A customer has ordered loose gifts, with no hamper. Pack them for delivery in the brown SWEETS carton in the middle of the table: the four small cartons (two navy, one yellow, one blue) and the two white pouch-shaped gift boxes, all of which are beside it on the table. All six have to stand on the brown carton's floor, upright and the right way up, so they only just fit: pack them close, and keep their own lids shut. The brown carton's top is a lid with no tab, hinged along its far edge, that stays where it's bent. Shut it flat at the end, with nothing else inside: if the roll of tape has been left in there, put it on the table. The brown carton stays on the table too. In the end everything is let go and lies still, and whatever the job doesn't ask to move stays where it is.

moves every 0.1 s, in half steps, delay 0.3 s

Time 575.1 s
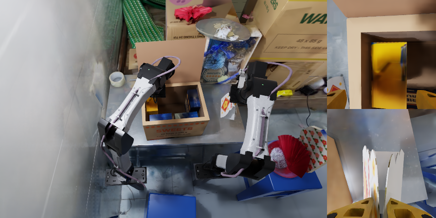C561 R582664357508590543598500483008 L485671368480591537598517511063

R470444511510490497500 L455492451499498490500
R463446508508490498500 L450502448496498489500
R454438512510488497500 L438502444496496489500
R449444512510492499500 L438500444500496485500
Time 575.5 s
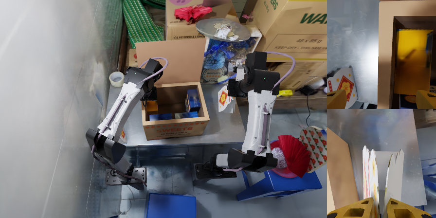C561 R576653360504588547600499492008 L475669361482592535598514515063

R445454511510494499500 L440504443502498485500
R444464509509498501500 L443508446502500485500
R438472511507500502500 L447514450500500487500
R431478513506500505500 L449518451500500487500
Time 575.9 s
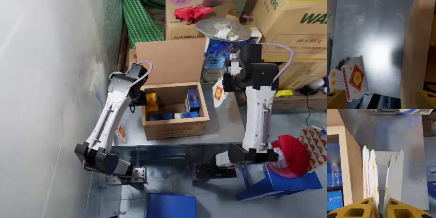C561 R568646362501587550600499500008 L463668353484593533597510520063

R423484516506500505500 L451524450500500487500
R449488510505502503500 L470518465501504489500
R448492508503504503500 L476524470501504489500
R442492510503504503500 L474532470501502491500
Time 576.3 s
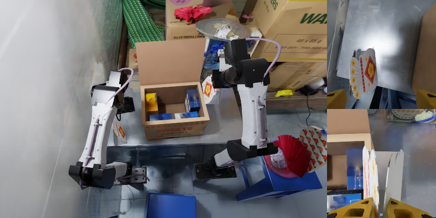C561 R554642364495585552600501507008 L449670344486593533596504527063

R424496511503502503500 L465540463500500492500
R446498509 L478530471502502493500
R452500507501506504500 L488534481502504493500
R456498507503506503500 L496540487502504493500
